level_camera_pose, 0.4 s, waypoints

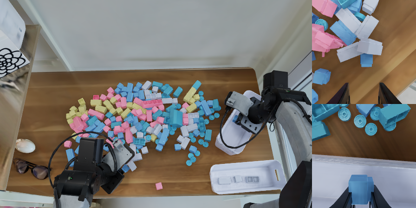R 275 778 280, -24 96 16, 51 -1 86, 18. L -132 777 118, 24 93 27, 75 0 -66, 31. Camera 865, -1 92 40, 100 1 0
R569694320476596516551499586018 L467694279524593527575500434031

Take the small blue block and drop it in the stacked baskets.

R569701318476596512551502586004 L467699279523594524574499433032
